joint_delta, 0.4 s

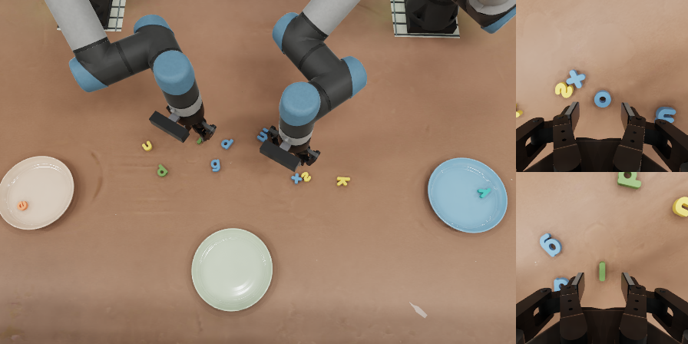R joints -152 -65 109 -134 -90 59, 434 -141 67, 1 0 -100, -51 -86 -1, 44. L joints -232 -58 96 -128 -90 -22, 494 109 63, 0 1 -100, -50 -87 -1, 49. Camera 876 51 1055, -32 -3 -95, -3 100 -2

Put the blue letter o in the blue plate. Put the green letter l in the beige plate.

R502507501495500502499 L498505499496500494501
